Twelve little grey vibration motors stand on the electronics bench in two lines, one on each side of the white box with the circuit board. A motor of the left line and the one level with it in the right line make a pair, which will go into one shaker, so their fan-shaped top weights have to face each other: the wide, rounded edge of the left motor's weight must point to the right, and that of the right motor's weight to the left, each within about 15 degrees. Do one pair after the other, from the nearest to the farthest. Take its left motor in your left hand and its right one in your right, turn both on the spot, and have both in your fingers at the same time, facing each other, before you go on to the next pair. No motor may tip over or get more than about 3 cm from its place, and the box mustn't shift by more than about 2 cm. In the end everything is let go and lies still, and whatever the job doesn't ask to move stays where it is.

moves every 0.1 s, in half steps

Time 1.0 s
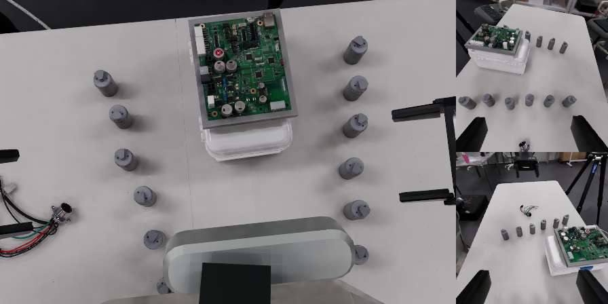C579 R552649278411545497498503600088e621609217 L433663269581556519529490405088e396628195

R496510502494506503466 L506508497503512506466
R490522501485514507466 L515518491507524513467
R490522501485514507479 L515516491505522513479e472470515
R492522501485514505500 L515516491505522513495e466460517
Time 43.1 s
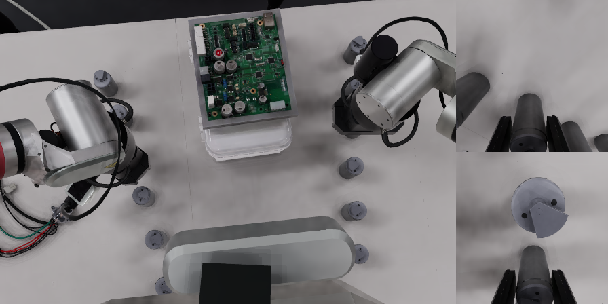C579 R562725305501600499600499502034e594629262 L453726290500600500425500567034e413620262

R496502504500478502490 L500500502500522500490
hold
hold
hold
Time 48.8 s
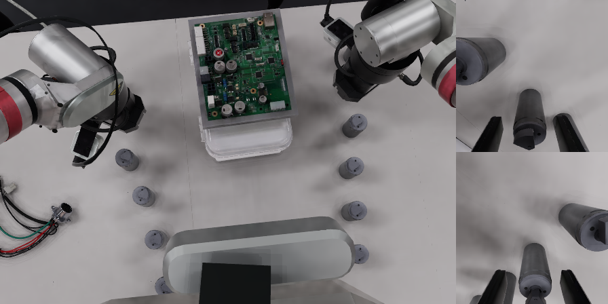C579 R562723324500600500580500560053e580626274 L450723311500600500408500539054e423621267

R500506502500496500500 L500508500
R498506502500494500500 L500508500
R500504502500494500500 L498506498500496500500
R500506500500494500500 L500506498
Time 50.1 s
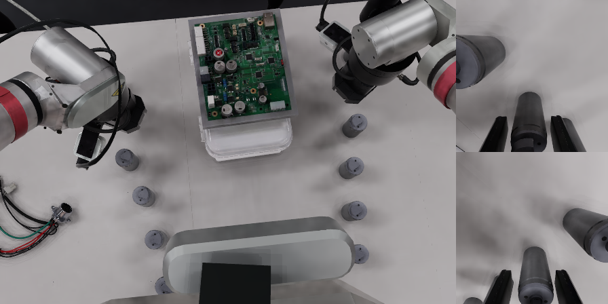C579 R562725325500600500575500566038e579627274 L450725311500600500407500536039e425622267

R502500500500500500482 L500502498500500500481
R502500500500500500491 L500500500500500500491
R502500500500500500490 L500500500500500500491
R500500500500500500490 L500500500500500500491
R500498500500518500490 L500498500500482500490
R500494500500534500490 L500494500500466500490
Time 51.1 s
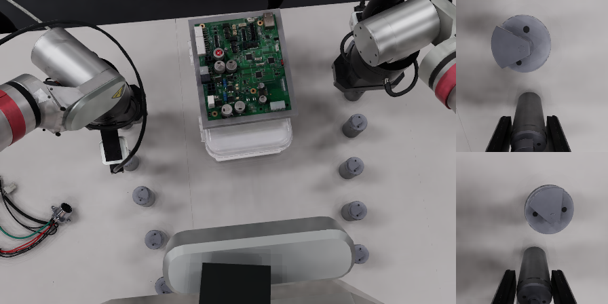C579 R563724325500600500600500498034e579628273 L450725311501600500402501479034e423623266

R496498500500596500490 L496498504500430502490
R496498500500594500490 L498498502500430502490
R496500500500596502490 L500500502500430500490
R496502498500596502490 L498500500500430500490
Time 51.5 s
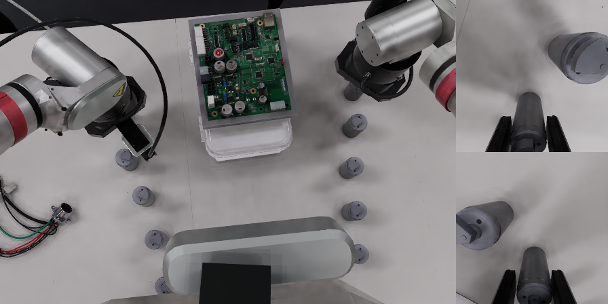C579 R563724325500600500573500431034e579629272 L450725311500600500426500432034e424624265

R494502499500596500490e489518487 L498500500500430500490
R494502499500596500490e487520487 L498500502500430500490e503516488
R492504499500572502490 L500502502500444500490e505518488
R496504500500546502490 L500506500500456500490
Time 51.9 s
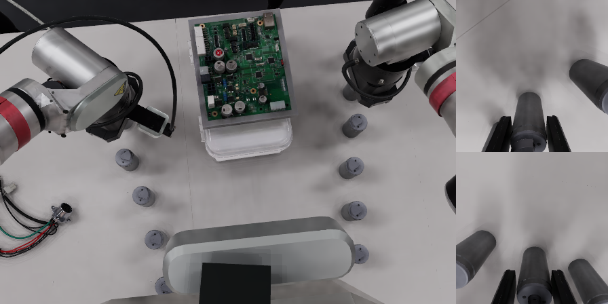C579 R563724325500600500522500402034e578632270 L450725311500600500464500407034e424626264

R494502499500522502490 L498502502500478500490
R496500498
R496500500 L496498502
R496500500 L496500500
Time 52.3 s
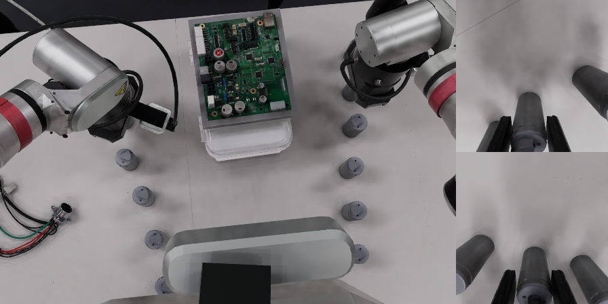C579 R563725324500600500516500401034e578632269 L450725311501600500469500405034e424627263

L496500502
R496498502
R496498502
hold
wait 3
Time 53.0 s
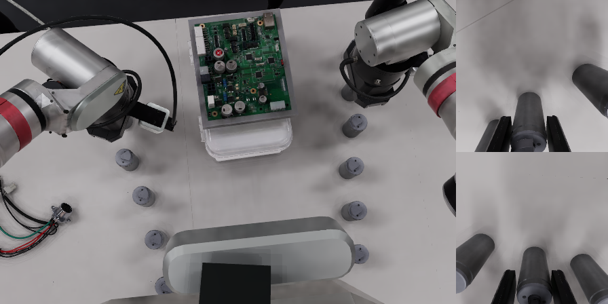C579 R562724324500600500516500401034e578632270 L450725311500600500469500405034e424627263

R500498500500500500521 L500498500500500500521
R500498500500500500521 L500496500500500500521
R502486500500492500515 L500484500500504500515
R504476500500484498500 L500476500500510502500
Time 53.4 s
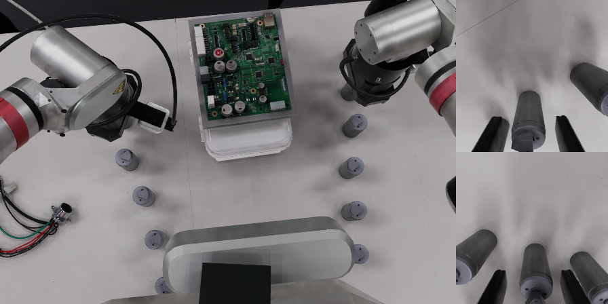C579 R562722325500600500520500402054e579632270 L450723311500600500467500406054e423626264

R504472500500482498500 L498472502500512502500
R502474498500482498500 L498472500500512500500
R504484498500488498500 L498482500
R504486502500488496500 L497484506502506502500
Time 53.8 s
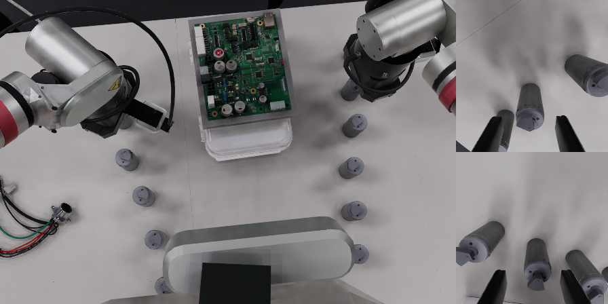C579 R562718325501600501529501404054e582630269 L450719311500600500461500408054e420623264

R505482509501484492500 L495480510502508504500
R503484510501488494500 L493484509502506502500
R503488514503490494500 L491488511500508502500
R504486518503486492500 L490486517500510502500
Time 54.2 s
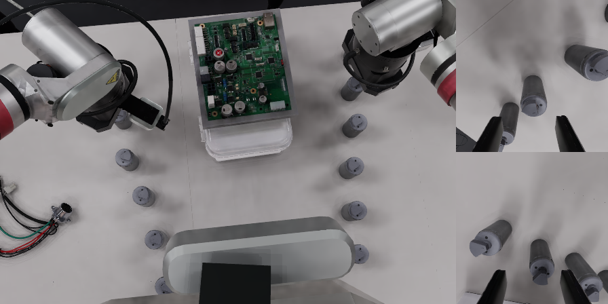C579 R562714328505600502539500408054e581628271 L448715314498600501455500411054e420621265

R506482523503482492500 L490484521502510502500
R506484523503482492500 L492484519502510502500
R506486523503484492500 L488484519502508504500
R504484522505484492500 L488484521502508504500
